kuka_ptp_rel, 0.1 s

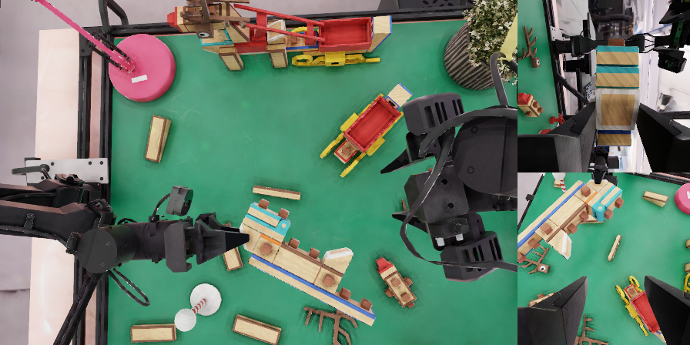R joints -6 87 111 -79 -10 -17, 13 -118 355, -11 58 -80, 97 23 3, 48. L joints -16 74 24 50 -20 -87, -54 80 248, 7 -100 0, -4 0 100, 31. Camera 13 -20 822, 5 13 -99, 0 -99 -13

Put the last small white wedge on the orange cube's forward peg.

R: PTP_REL {A1 -1.49, A2 -2.74, A3 -1.78, A4 1.95, A5 -2.69, A6 -7.04}
R: GRIP(47.2)
L: PTP_REL {A1 -1.45, A2 -0.04, A3 0.05, A4 3.37, A5 0.20, A6 0.15}
L: GRIP(16.7)
